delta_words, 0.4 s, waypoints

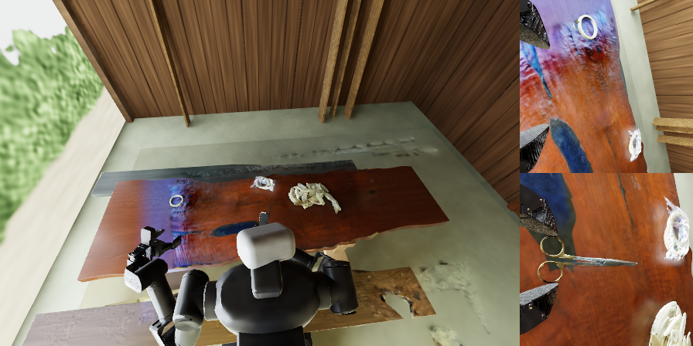R 11 1255 586, 12 77 63, 98 1 -20, 63. L -468 1054 466, 23 58 78, 95 3 -30, 92. Camera 1306, -1 78 63, 100 2 0

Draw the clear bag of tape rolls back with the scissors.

R left 23 up 15 away 39 tipaway 7 ccw 8 tipright 2 close 40
